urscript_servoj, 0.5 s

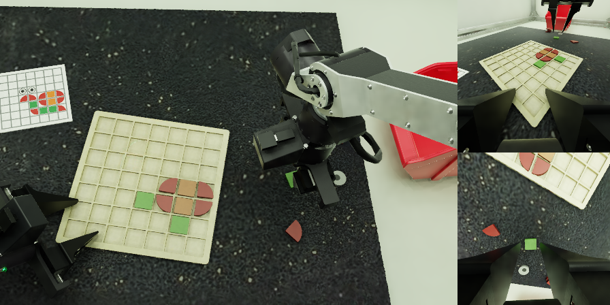R joints 22 105 64 -46 0 -81, 298 -175 38, 1 0 -100, 97 23 1, 35. L joints -15 99 7 50 31 29, 238 132 14, 47 -66 -58, -83 -55 -5, 54. Camera 9 3 691, 44 -11 -89, -5 -99 10
servoj([0.3857, 1.8402, 1.1157, -0.8058, 0.0057, -1.4190]) # right
rq_move(152) # right
servoj([-0.2601, 1.7235, 0.1270, 0.8725, 0.5364, 0.5005]) # left
rq_move(100) # left

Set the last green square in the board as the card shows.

servoj([0.3757, 1.8633, 1.1087, -0.7878, 0.0100, -1.4757]) # right
rq_move(151) # right
servoj([-0.2600, 1.7430, 0.1084, 0.8020, 0.4856, 0.5070]) # left
rq_move(103) # left
